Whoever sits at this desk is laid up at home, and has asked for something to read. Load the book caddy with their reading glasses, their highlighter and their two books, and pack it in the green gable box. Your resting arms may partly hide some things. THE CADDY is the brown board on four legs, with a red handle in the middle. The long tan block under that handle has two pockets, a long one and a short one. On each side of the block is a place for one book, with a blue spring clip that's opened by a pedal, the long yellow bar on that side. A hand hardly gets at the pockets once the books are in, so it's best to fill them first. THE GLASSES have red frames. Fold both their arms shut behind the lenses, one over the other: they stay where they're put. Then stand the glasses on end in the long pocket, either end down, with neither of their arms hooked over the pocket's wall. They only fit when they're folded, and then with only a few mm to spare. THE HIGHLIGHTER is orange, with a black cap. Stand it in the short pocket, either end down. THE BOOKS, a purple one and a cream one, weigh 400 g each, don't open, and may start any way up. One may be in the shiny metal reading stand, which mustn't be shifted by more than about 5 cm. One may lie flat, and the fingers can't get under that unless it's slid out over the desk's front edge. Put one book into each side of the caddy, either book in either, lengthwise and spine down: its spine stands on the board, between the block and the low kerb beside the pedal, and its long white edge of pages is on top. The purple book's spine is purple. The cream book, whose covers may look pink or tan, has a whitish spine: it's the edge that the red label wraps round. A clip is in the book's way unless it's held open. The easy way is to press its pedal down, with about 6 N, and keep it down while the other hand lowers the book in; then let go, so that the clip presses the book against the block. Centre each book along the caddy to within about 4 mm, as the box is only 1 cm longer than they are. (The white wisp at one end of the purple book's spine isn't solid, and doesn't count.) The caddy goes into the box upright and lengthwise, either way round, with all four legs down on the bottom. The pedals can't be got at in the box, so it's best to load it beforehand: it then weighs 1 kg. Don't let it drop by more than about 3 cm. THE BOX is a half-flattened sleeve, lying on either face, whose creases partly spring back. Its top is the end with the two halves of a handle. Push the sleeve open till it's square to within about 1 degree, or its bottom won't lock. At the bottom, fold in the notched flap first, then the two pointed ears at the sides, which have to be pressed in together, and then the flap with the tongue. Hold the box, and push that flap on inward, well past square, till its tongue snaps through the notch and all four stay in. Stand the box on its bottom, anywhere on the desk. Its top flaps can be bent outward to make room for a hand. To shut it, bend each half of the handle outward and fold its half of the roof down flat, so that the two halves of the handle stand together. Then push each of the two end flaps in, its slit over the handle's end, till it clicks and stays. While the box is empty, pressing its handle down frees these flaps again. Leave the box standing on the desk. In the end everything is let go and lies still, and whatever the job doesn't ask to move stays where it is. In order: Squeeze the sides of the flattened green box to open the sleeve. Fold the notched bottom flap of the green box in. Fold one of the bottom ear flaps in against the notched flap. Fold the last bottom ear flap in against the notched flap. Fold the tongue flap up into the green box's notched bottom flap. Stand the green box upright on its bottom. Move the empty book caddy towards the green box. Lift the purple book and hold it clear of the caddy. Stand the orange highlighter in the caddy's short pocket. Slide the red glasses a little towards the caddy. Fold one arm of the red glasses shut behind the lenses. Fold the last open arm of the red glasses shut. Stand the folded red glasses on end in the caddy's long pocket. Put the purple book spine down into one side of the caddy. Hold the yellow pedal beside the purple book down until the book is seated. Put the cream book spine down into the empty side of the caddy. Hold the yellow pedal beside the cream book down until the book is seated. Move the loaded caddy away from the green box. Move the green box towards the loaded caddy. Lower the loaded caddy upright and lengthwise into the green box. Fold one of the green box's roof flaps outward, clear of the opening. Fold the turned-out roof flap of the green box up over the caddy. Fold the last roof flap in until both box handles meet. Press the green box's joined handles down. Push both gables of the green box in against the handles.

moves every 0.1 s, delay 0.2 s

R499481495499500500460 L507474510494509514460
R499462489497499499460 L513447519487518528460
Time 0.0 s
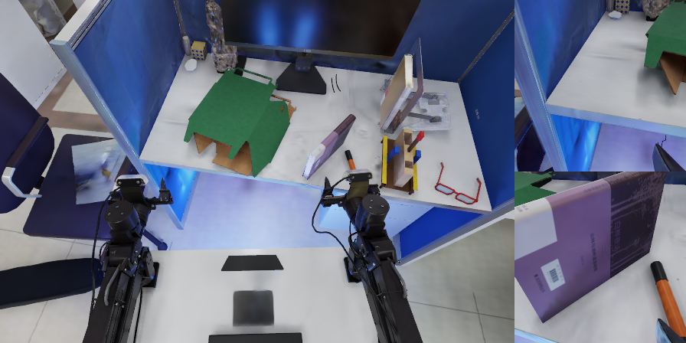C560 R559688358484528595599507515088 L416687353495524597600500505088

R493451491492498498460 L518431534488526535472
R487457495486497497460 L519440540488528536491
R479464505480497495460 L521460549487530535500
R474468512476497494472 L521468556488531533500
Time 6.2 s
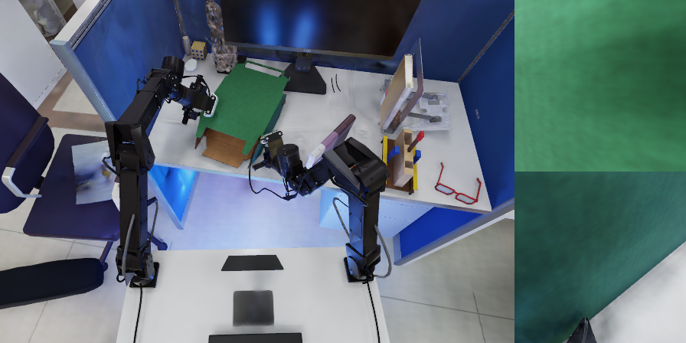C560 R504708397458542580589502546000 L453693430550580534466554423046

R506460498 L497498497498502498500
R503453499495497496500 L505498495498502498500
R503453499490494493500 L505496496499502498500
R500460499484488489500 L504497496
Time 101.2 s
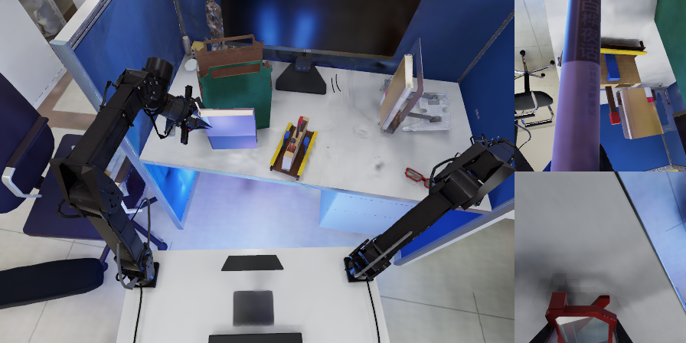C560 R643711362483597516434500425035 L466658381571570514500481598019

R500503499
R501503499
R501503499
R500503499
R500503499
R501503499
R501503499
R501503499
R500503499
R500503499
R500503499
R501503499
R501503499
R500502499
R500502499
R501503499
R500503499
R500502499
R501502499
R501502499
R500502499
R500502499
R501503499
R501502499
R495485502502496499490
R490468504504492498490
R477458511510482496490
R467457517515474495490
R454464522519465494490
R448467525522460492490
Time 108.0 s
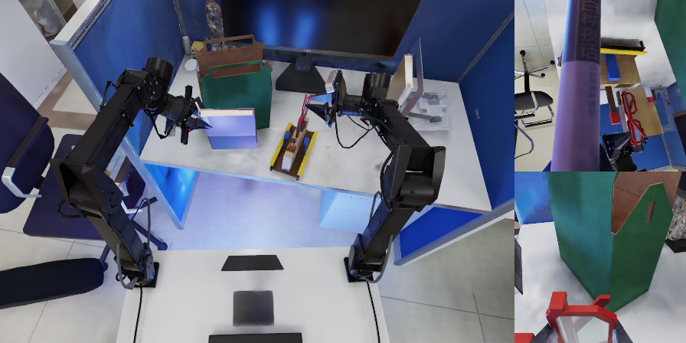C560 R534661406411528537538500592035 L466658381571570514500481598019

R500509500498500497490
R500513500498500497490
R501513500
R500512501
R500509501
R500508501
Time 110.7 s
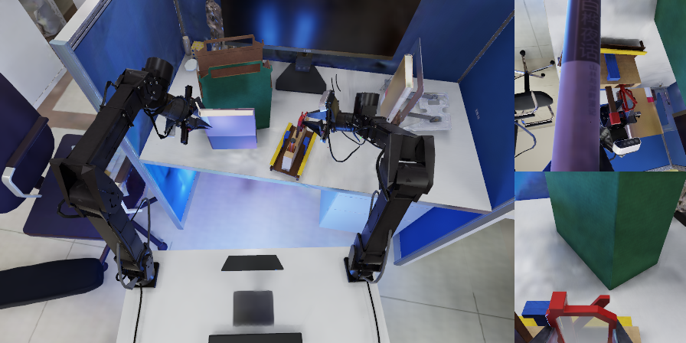C560 R534680406412531536538501592035 L466658381571570514500481598019

R500508501
R500506501
R500503501500501500517
R500500500500500500517
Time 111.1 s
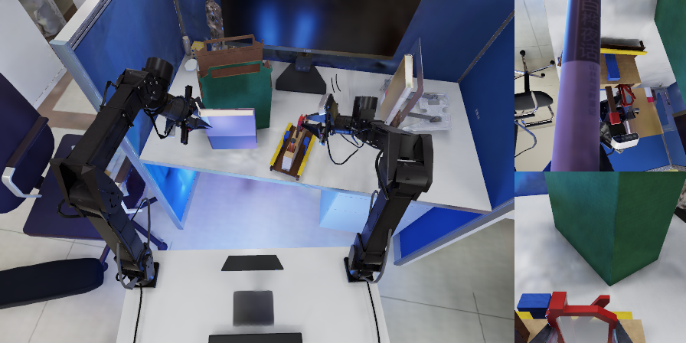C560 R534683406412531537539500592035 L466658381571570514500481598019

R500500500500500500514
hold
hold
hold
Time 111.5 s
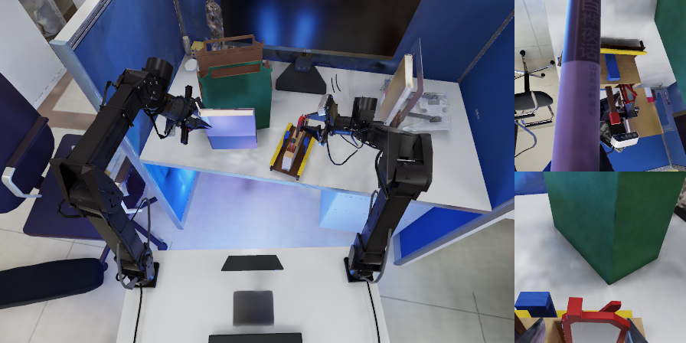C560 R534683406412531537539500592050 L466658381571570514500481598019

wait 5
R514491490
R528482481
R530467470500500501494
R522459464500499501494
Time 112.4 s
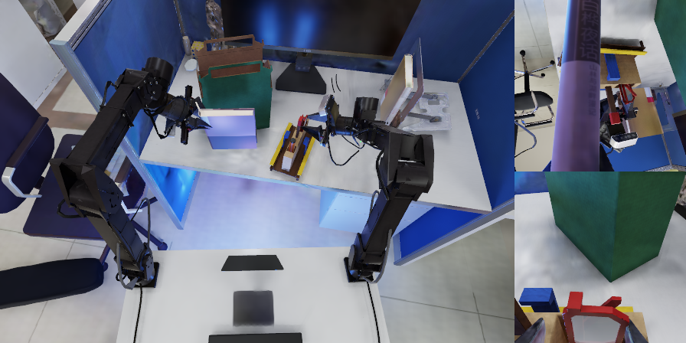C560 R537682404413532537539501592050 L466658381571570514500481598019

R508454462494499503500
R500454462488501505500
R490460467477504508500
R485466473468507511500
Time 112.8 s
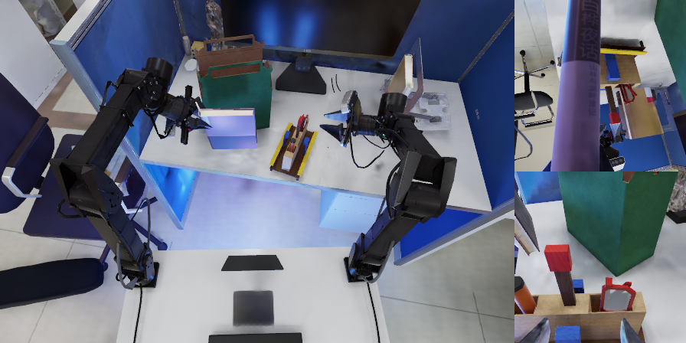C560 R546667393413532538541504591045 L466658381571570514500481598019

R479476480457511514500
R476482484451514514500
R475483487448516513500
R475482487448518513500
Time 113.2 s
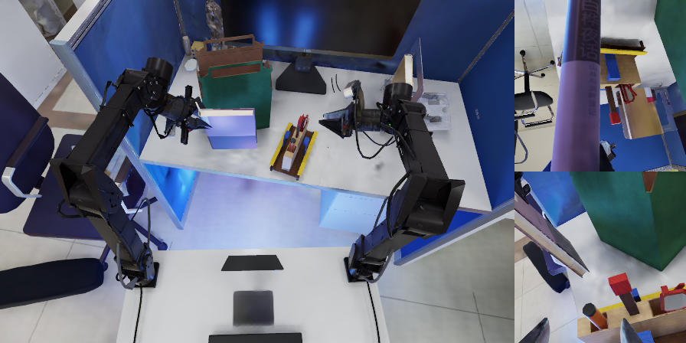C560 R540654384413536532546543577045 L466658381571570514500481598019

R475482487448520512500
R476481487448521511500
R476482488448522510500
R475483487448523509500
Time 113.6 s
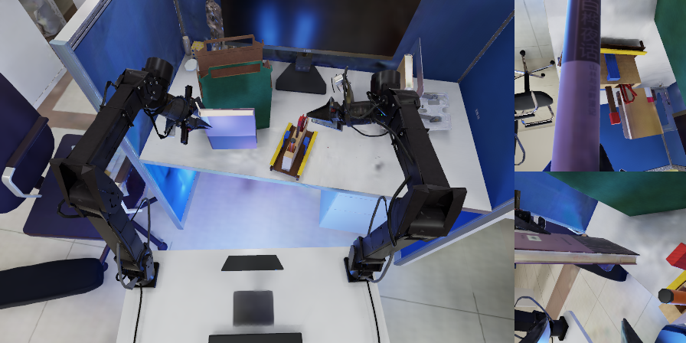C560 R530647379414544525549583525045 L466658381571570514500481598019

R472490491449524508500
R470496496449525507500
R466506504450526505500
R464512508452526504500
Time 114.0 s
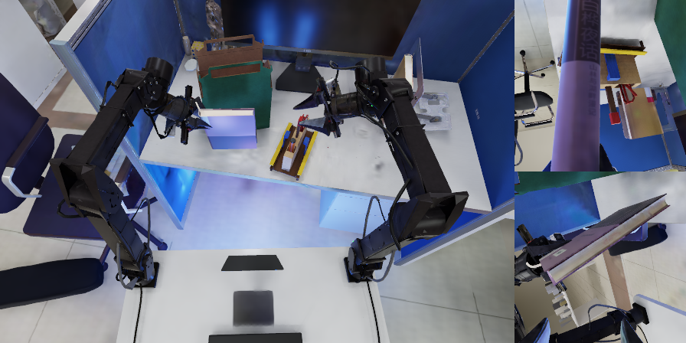C560 R519640375416551518540582459045 L466658381571570514500481598019

R465516512458525503500
R466517514463524503500
R471514513470522502500
R475512512474519502500
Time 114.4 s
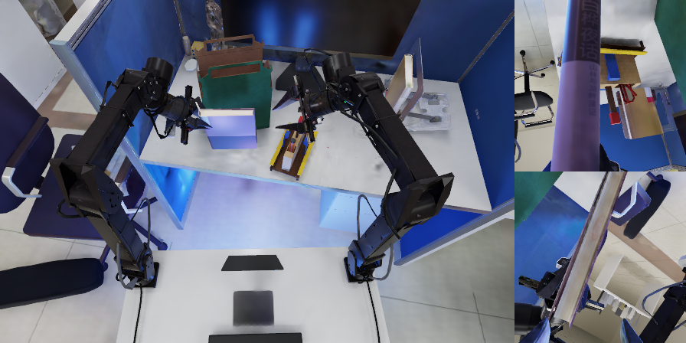C560 R505645376419558511520544412045 L466658381571570514500481598019

R487506509485512501500
R496502505494506500500
R500499503
R500499502
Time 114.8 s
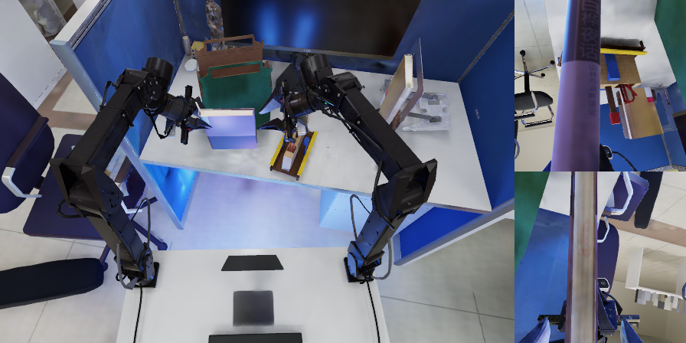C560 R497649379421560509502518402045 L466658381571570514500481598019

hold
hold
R500499502
hold
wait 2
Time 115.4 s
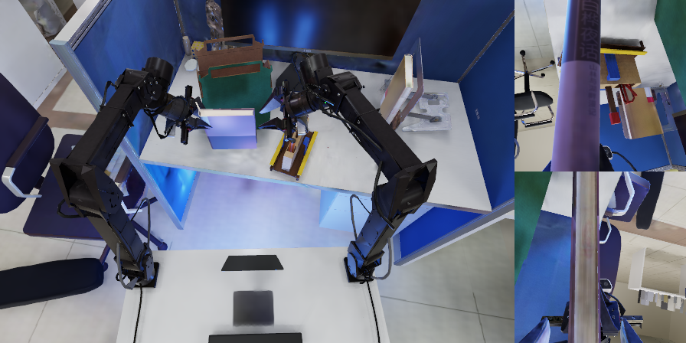C560 R497649379421561510501517402045 L466658381571570514500481598019

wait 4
R490508503
R480516505501499501500
R483515504
R487513504
R487511504
